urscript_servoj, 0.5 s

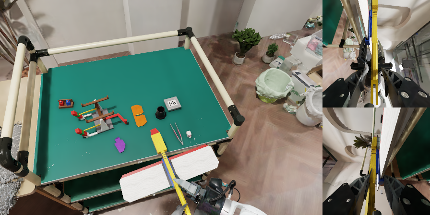R joints -114 -57 74 -98 98 21 27, 366 -92 53, 71 71 -3, 4 -9 -99, 33. L joints 73 -51 -4 -95 -123 -13 -38, 271 -91 59, 52 -85 10, -3 10 99, 35. Camera 183 14 767, 56 -15 -82, -24 -97 1
servoj([-1.9821, -0.9868, 1.2977, -1.7066, 1.7043, 0.3617, 0.4626]) # right
rq_move(157) # right
servoj([1.2792, -0.8838, -0.0694, -1.6642, -2.1387, -0.2343, -0.6644]) # left
rq_move(152) # left

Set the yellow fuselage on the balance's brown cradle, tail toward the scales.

rq_move(255) # right
servoj([1.2730, -0.8955, -0.0715, -1.6568, -2.1403, -0.2340, -0.6557]) # left
rq_move(255) # left
